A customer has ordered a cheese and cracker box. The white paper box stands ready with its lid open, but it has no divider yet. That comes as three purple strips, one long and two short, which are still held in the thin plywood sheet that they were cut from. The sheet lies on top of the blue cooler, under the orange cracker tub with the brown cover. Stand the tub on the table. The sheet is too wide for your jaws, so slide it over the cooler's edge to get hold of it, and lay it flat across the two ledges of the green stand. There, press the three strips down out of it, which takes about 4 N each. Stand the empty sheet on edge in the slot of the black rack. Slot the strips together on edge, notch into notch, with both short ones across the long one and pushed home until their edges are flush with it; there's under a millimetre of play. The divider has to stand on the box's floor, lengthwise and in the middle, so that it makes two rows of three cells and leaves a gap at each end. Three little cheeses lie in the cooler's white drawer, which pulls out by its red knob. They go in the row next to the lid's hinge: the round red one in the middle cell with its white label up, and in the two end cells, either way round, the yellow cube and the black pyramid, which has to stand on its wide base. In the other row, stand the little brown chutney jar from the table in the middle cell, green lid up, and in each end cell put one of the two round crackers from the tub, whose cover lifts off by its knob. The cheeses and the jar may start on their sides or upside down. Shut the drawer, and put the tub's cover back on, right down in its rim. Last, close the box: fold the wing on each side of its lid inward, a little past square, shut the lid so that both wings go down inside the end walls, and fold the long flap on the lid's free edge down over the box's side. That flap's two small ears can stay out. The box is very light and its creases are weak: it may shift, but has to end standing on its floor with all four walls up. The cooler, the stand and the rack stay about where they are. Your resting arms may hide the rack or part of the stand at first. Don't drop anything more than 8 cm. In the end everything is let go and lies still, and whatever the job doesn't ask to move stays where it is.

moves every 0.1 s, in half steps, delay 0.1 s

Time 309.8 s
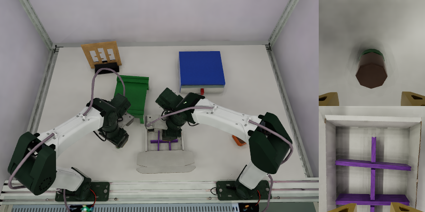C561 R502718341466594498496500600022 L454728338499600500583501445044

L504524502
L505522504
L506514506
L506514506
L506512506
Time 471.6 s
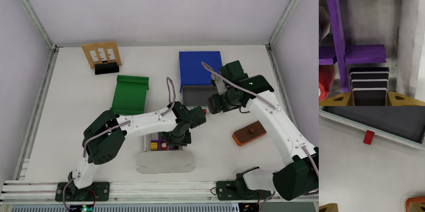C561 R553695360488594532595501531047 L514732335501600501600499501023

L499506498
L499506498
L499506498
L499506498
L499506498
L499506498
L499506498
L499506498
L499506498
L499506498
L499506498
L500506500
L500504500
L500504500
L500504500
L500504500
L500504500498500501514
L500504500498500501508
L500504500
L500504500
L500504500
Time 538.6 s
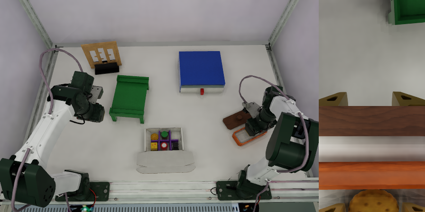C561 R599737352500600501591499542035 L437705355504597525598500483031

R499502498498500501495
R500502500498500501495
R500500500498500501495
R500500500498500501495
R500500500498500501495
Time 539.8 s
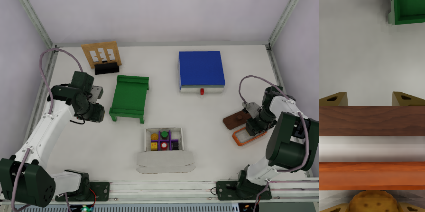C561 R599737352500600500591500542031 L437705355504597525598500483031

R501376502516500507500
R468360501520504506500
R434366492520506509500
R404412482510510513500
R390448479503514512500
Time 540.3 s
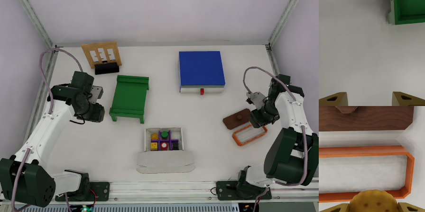C561 R593717354501599510591495541031 L437705355504597525598500483031

R394470481500520512500
R423476486501522509500
R429476488504524507500
R425476490504524507500
R411474489506522506500
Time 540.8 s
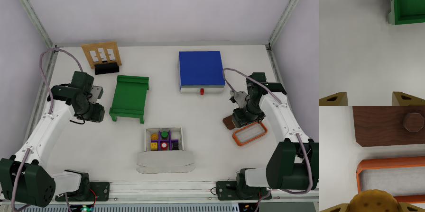C561 R575715352498600508593499536031 L437705355504597525598500483031

R434476492507522503500
R436474495507524503500
R432470497508526502500
R419468498508524502500
R437470501507522500500
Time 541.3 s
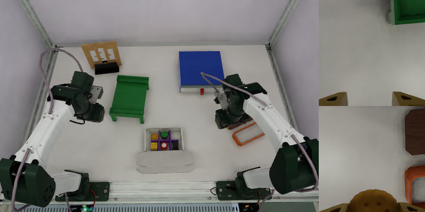C561 R558714350496600508595501530031 L437705355504597525598500483031

R441476504504524500500
R437480504504526500500
R421478502504524500500
R438478503506522501500
R439476505506522501500
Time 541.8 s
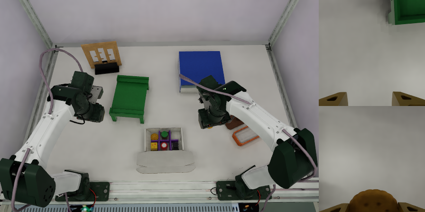C561 R543712349497600508598501522031 L437705355504597525598500483031

R437476504504524500500
R419476503504522500500
R437478501504520500500
R442482501504520500500
R439482500503522498500
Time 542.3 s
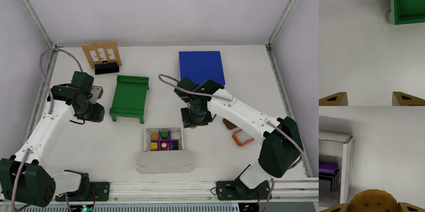C561 R529711348498600508599501513031 L437705355504597525598500483031

R427482503503520498500
R444484501504518500500
R464498503499516498500
R480510503496514498500
R479516504494510499500
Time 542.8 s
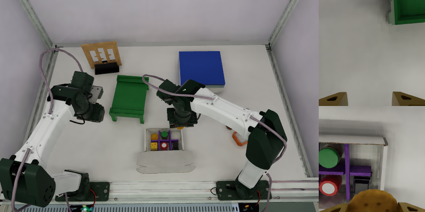C561 R517712348500600506600500504031 L437705355504597525598500483031

R479512501496506500500
R482508502498504504500
R483504503497504507500
R483506503497502507500
R485508502495502508500
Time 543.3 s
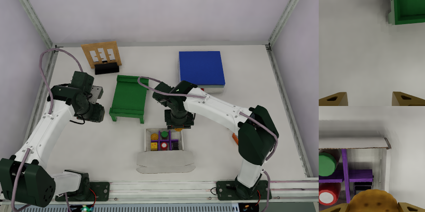C561 R516717348504600503600496502031 L437705355504597525598500483031

R488510503495502508500
R488512503495502508500
R491514501495500508500
R493512500496500505500
R496508500
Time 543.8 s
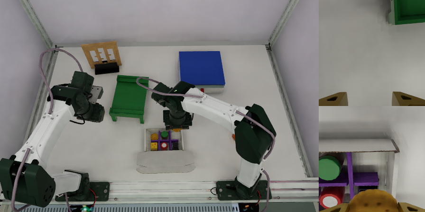C561 R515719348502600501600498502031 L437705355504597525598500483031

R496504500
hold
hold
hold
hold
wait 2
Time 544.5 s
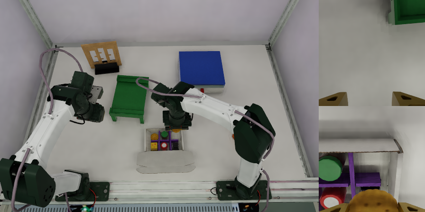C561 R514719348501600501600499502031 L437705355504597525598500483031

hold
hold
R504500502
R504500502
hold
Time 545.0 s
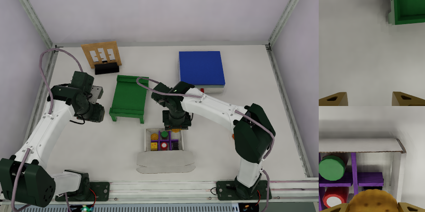C561 R514719348500600500600500501031 L437705355504597525598500483031

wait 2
R498504501501500502500
R493510504502500503500
R493518504
R494524506
R494532506
R494534506
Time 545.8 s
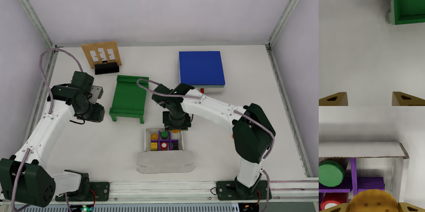C561 R514723348500600500600500502031 L437705355504597525598500483031

R493524504
R493520504
R493518504
R495520503
R497518502
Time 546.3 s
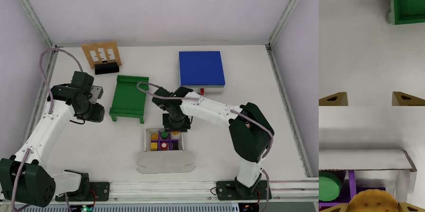C561 R514727348499600501600501502031 L437705355504597525598500483031

R498514501
R500512500
R501512497499500498500
R501512497
R500508500
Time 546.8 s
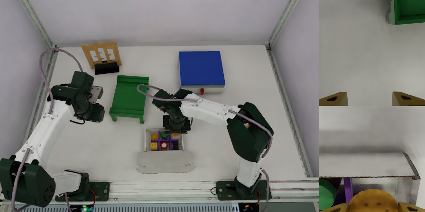C561 R514730348500600500600500502031 L437705355504597525598500483031

R500506500
R500504500
hold
hold
hold
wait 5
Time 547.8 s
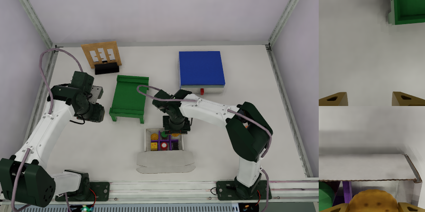C561 R514730348500600500600500502031 L437705355504597525598500483031

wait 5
R500500500500500500514
R499500498500500500508
hold
hold
hold
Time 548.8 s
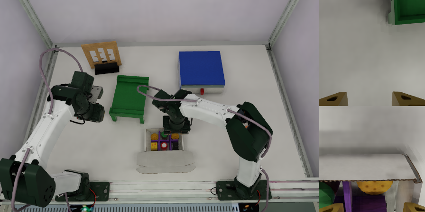C561 R514730348500600500600500502040 L437705355504597525598500483031

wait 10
R500490500
R500482500
R500474500
R500464500
R501426502507500500500
R499392503514500500500
R531380512517496501505
R564378517520490502505
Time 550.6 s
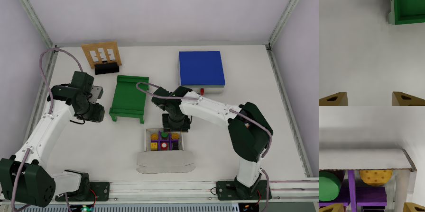C561 R513723348499600502600501502041 L437705355504597525598500483031

R595414521515486498500
R608448527510484494500
R613480526504482491500
R583492512501482490500
R578488513502480492500
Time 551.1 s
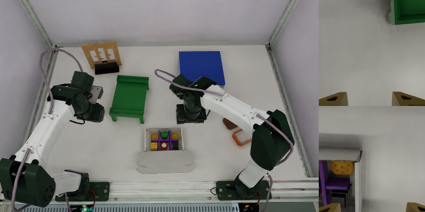C561 R530715353498600505600502507044 L437705355504597525598500483031

R579484514502478496500
R595484521503478498500
R573482516503482498500
R567484513502478499500
R569486513502476499500
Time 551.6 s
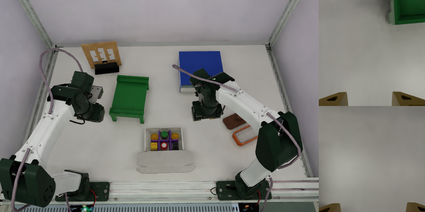C561 R543715357500600504599500515044 L437705355504597525598500483031

R588488516500476500500
R569486509503482501500
R563484510503478501500
R566486511503476501500
R582486518501476502500
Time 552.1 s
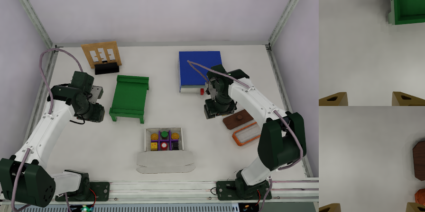C561 R558717361501600502597499524044 L437705355504597525598500483031

R564486512501482502500
R558490511501478502500
R561492514499476503500
R576494521499476503500
R561494519499482503500
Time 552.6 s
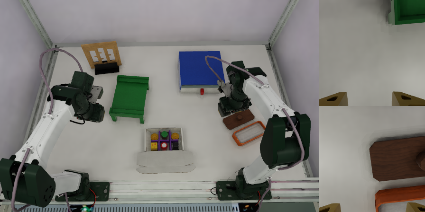C561 R573717364501600501595499531044 L437705355504597525598500483031

R551498522501480502500
R545500526504480502500
R548504529504482502500
R544502529506484501500
R525504529508488502500
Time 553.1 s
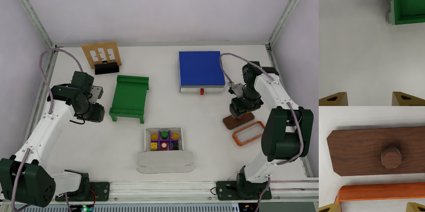C561 R583722365501600496592501538044 L437705355504597525598500483031

R514506527510490501500
R508508524510494501500
R506512517507496503500
R505516508
R506518506
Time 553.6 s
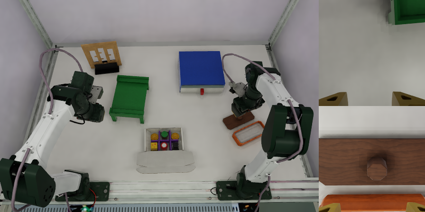C561 R585724368501600499591499542044 L437705355504597525598500483031

R503518505
R504516507
R503510505
R501504506
R501500506
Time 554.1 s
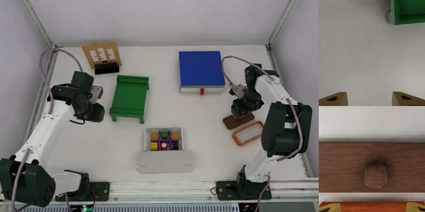C561 R585727368501600499591499542044 L437705355504597525598500483031

R500500504
hold
hold
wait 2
R503510501
R502522499
